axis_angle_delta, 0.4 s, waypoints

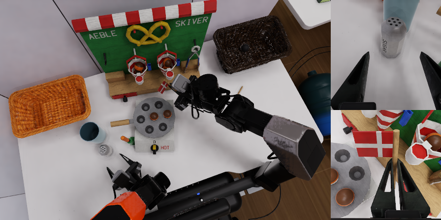R 411 -86 176, 75 49 -44, 62 -76 20, 5. L 235 195 60, 85 46 -25, 48 -87 4, 63. Camera 158 28 845, 26 -9 -96, -33 -95 0

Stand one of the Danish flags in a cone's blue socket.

right position: 5.1 5.6 5.9; rotation: 0.94 -0.29 -0.17 28.7; gripper: 0.0
left gripper: 6.3
